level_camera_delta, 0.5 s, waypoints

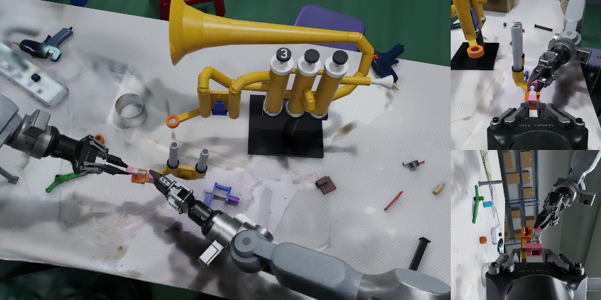R -176 884 335, -80 -10 60, 15 -99 3, 35. L -236 860 344, 78 62 -11, -10 -5 -99, 14. Camera 1046, 0 91 42, 100 0 0

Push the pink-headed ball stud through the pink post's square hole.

R500500500500500500465 L503506499501498501486
